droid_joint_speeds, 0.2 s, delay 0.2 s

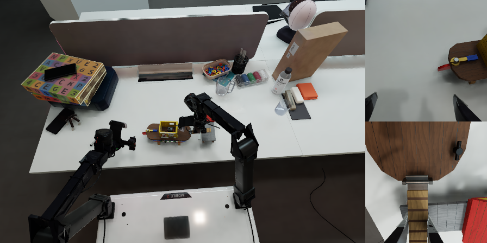R joints 27 111 93 -71 3 -56, 332 -146 93, 0 -4 -100, 99 -13 0, 21. L joints -15 59 36 -16 2 3, 306 214 141, 72 -23 -65, -31 -95 -1, 87. Camera -124 -36 981, 50 -3 -87, -7 -100 -1

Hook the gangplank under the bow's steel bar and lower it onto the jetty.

[-0.25, -0.21, -0.44, 0.46, -0.50, -0.21, 0.89, 0.00, 0.00, 0.00, 0.00, 0.00, 0.00, 0.00]
